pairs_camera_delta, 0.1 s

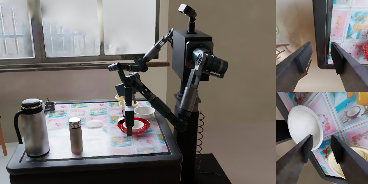R -39 77 2084, 35 92 16, -85 24 48, 36. L -46 210 1527, 1 94 34, -10 -34 93, 35. Camera 889, 0 -94 -34

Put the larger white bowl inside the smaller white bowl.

R: position x=+7 y=+21 z=+5 rotation rx=+0.1 ry=+0.7 rz=-0.3 grip=+1 | L: position x=+0 y=+0 z=+0 rotation rx=+0.0 ry=+0.1 rz=-0.1 grip=+1
